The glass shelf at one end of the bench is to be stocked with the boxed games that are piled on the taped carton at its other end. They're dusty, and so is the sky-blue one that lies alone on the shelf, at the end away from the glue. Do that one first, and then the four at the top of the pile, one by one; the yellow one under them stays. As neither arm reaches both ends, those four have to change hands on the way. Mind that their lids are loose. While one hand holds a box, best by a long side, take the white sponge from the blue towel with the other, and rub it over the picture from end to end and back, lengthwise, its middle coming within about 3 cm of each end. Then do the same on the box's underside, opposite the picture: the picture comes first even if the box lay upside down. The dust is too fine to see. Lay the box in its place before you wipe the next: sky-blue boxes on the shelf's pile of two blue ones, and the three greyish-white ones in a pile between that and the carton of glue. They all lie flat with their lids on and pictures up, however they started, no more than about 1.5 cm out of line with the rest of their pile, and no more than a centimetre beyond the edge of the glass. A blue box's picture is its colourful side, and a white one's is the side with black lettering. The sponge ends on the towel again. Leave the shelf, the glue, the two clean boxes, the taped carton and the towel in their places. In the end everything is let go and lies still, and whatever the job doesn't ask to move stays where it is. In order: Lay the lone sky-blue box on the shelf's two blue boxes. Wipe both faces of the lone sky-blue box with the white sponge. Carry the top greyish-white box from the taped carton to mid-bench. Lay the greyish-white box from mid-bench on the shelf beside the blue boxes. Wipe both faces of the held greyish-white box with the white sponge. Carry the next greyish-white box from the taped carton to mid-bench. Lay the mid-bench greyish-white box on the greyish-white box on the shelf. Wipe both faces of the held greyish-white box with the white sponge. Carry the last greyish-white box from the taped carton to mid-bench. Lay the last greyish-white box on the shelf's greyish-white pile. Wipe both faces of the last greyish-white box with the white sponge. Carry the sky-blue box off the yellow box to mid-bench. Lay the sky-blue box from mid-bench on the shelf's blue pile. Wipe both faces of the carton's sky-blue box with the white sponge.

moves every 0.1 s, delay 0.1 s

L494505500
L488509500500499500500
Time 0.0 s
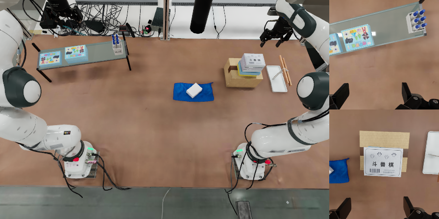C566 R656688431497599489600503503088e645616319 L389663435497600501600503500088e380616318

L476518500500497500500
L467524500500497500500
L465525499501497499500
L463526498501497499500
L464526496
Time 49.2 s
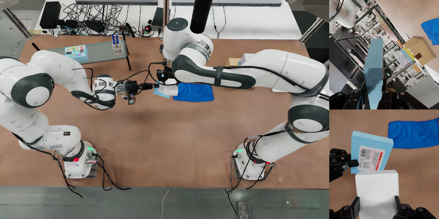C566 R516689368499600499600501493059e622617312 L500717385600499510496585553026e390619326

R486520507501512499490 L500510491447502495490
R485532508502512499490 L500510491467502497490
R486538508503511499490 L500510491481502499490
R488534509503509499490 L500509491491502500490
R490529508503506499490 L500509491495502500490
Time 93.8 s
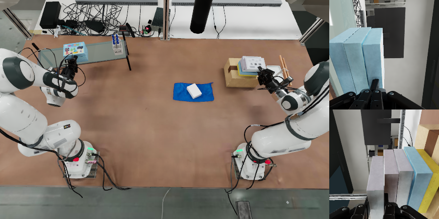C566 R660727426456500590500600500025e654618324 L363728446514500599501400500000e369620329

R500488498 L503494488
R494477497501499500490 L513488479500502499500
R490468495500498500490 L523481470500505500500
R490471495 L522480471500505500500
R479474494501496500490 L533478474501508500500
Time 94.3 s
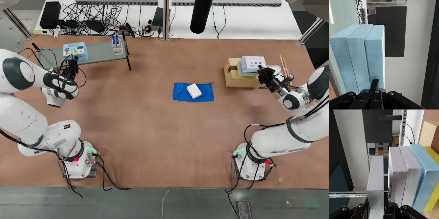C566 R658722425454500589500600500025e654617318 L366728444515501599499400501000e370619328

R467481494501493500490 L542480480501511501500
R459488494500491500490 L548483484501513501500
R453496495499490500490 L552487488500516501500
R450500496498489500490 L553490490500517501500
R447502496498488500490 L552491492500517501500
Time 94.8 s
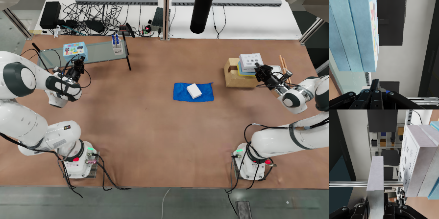C566 R647715423446498584500600502025e654615308 L380724441526500597499400501000e374617322

R459503498498490500490 L540492493500514501500
R459503497498490500490 L540492494501514501500
R458502496499489500490 L543492494501516501500
R453502496499488500490 L548493494500518501500
R461502497499490500490 L540495495500515501500
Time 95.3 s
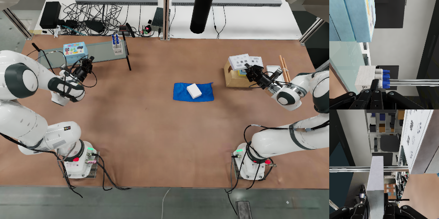C566 R631716422434499576500600501025e653614309 L395723440541500591499400500000e375617323

R459502497499489500490 L540496494500515501500
R457502496499488500490 L543498493500516501500
R452502495499486500490 L548500492500518501500
R460503498499489501490 L539501493500515501500
R459504498499488501490 L539502492499516501500
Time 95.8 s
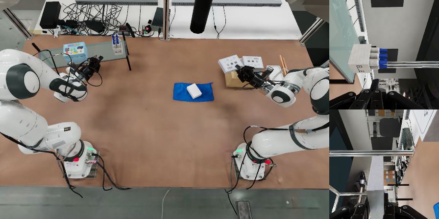C566 R616715419424500565500600501025e651614310 L410721439555500584499400500000e377617323

R457505498499487500490 L541502491499517501500
R452508497499485500490 L546502489499519501500
R461509499498488500490 L537502491500515501500
R459511499498487500490 L537502489500516501500
R457511497498486500490 L538502487500517501500
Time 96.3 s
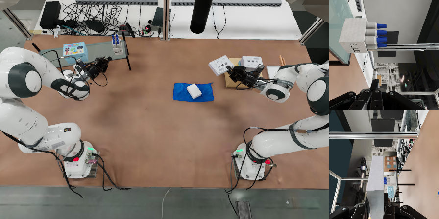C566 R601714415416499553500600502025e649615312 L425721437568500573500400500000e378618326

R452511495498484500490 L542502484500519500500
R460511498498487500490 L533501487500516500500
R458511497498486500490 L534501485500516500500
R456511495498485500490 L535500483500517500500
R451511493498483500490 L539500481500519500500
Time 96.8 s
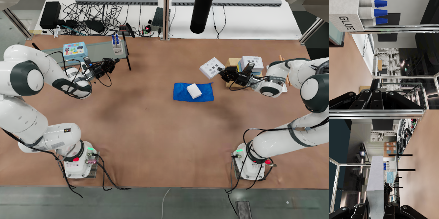C566 R587715412408499539499600501025e646615317 L437721434579501561501400500000e378619329

R459511496498486500490 L531499483500516499500
R458512495498486499490 L530499482500517499500
R456512493499485500490 L531500480500518499500
R451511490499483500490 L534499477500520499500
R461511494498486500490 L526500481500516499500
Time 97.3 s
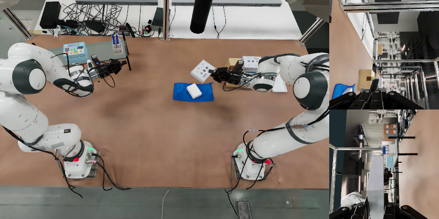C566 R573715407403499522500600502025e642617322 L449721429589501546501400501000e379620332

R459512494498485500490 L526499480500516499500
R457512492498484500490 L527499477501518499500
R453511490498482500490 L529499474501520499500
R449512488498481500490 L530499472500522499500
R446513487498479500490 L530500472500522499500
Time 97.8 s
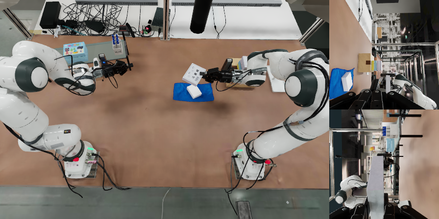C566 R559715402400500503500600502025e637619328 L460720423595501530501400500000e380621335

R449513488498480500490 L528500473500521499500
R449514488498480500490 L526500472500522499500
R448514487498479500490 L525499470499523499500
R452514488498481500490 L521499472499522499500
R450514488497480500490 L520499472499522499500
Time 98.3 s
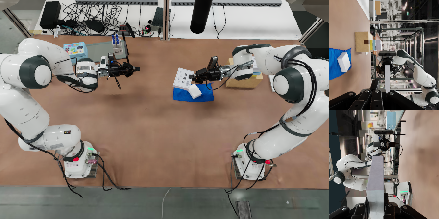C566 R542715396402500480500600502025e630623335 L471720415600501507501400500000e381624340

R449514487497479500490 L519500471500523499500
R454514488497480500490 L515500473500521499500
R455515490498481500490 L513501474500521499500
R459515491498483500490 L510501476499520499500
R463515492498485500490 L507501477499519500500
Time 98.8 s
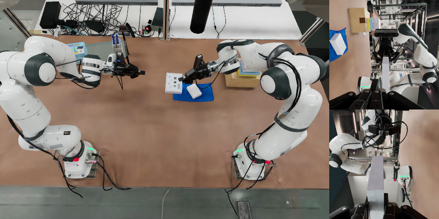C566 R528716391409501458500600502025e622629342 L479719407599501485501400499000e382627345

R468514493497486500490 L505501480499517500500
R475513495497490501490 L501501484499513500500
R479513496497492501490 L500500483499513500500
R482513496497493501490 L499500482499514500500
R483512494497493500490 L499500481499515500500
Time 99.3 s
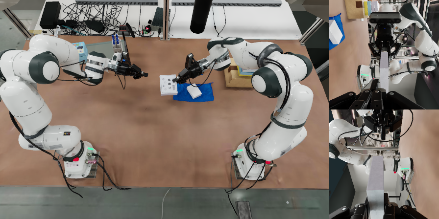C566 R520716390415501447500600502025e618634347 L483719403596500472500400500000e383630349

R483512494497494500490 L499500483499515500500
R483512494498494500490 L498501484499514500500
R486512494498495500490 L498502484499514500500
R488512495497496500490 L497502484499514500500
R490512495497497500490 L495502486499511500500
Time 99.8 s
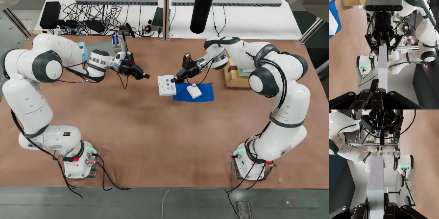C566 R518716389417501444500600502025e616636349 L486719400592500461500400500000e384632352

R490512496497497500490 L493501489499509500500
R491512495497497500490 L492501490500507500500
R491511495497497500490 L490501490500506501500
R491511495497497500490 L490501490500506501500
R491511496497498500490 L490501490500506501500
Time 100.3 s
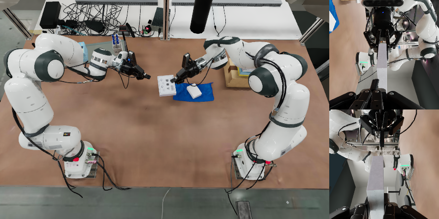C566 R518717389418501443500600502025e616636349 L487719399590500457500400500000e384634354

R490512496497498501490 L490501490499506501500
R491512496498498501490 L490501490499506501500
R491512496498498501490 L490501490499506501500
R490511496498498501490 L490501490500505501500
R490511496498498501490 L490501490500505501500
R490511496498498501490 L491501492500504500500
R491511496498498501490 L491501493499504500500
R491511496498498501490 L492501493499504500500
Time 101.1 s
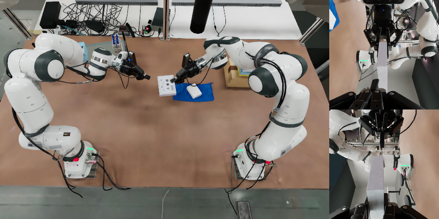C566 R518717389418501443500600502025e616636349 L486719398590500456500400500000e384634354

R491511496498498501490 L492501494500504500500
R492509497 L492501494500503500500
R493507498 L492501494500503500500
R493506498 L492501494500503500500
R493506498 L492501494500503500500
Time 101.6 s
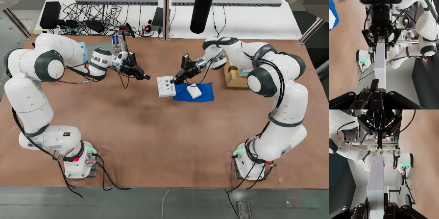C566 R517718389418501442500600501025e615637350 L486719398589500455500400500000e384634354

R494506498 L492501494500503500500
R495505499 L492501496
R497503500 L493500498
R498500502 L496500499
R499498502 L498500499
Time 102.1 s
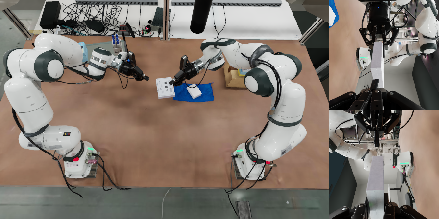C566 R515720388419500441500600500025e614639351 L485719397588500453500400500000e384634354

R499498502
R500498501
R500498501
R500498501
R500498501
R500498501
R500498501
R500498501
R500498501 L502500499500500500540
L504500497500500500540
L510501494500500500540
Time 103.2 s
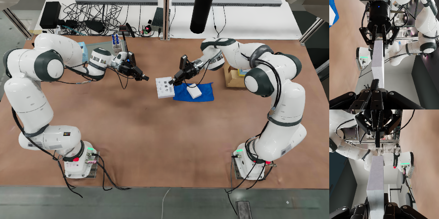C566 R515720388419500441500600500025e614639351 L484719397588500453500400500006e384634354

L514502491500500500540
L519503488500499501540
L523504487500499501530
L528505487500498501517
L530505488500497501500
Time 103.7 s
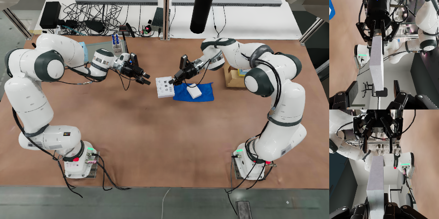C566 R515719389419499442500600500025e614639351 L488719393587499450499400500066e385634354

L526504492500496501500
L524504494500495501500
L521503496500495501500
L519503497500494501500
L518502498500495501500
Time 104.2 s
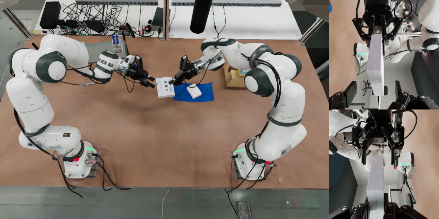C566 R515720388419499442499600500025e614639351 L495719388586500449500400501068e387634354

L517502498501495501500
L514502500501495500500
L514502500501495500500
L515502500501495500500
L515503500501494500500
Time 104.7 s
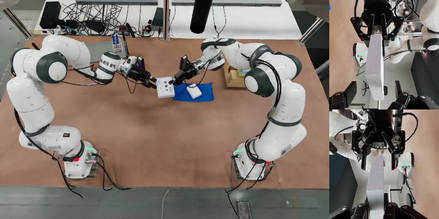C566 R515719388419499442499600500025e614639351 L498719387586500449500400501068e388634354

L513503500501494501500
L511503501501495501500
L508503501501495500500
L508503502501495500500
L507503502501495500500
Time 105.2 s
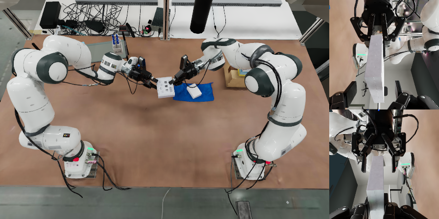C566 R515719388419499442499600500025e614639351 L500719386586500449500400501068e389634354

L507503502501495500500
L507503502501495500500
L507503502501495500500
L507503502501495500500
L506502501501496500500
L504501500501497501500
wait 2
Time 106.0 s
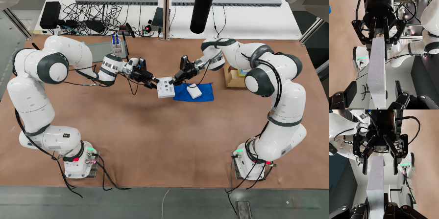C566 R515719388419499442499600500025e614639351 L502720386588499452500400501068e389634353

L499498501
L499498501
L499498500
L499498500
L498498499
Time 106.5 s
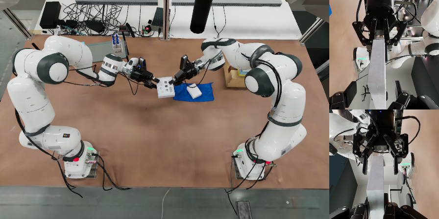C566 R515719388419499442499600500025e614639351 L502720387588500453500400501068e390634353

L499499499
hold
hold
hold
hold
L499500500500500500460
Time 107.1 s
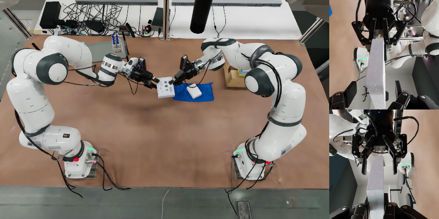C566 R515719388419499442500600500025e614639351 L502720387588500453501400500068e390633352

L499499500500500500460
L500499500500500500460
L500499500500500499460
L500499499500500499463
L500500499500501500472
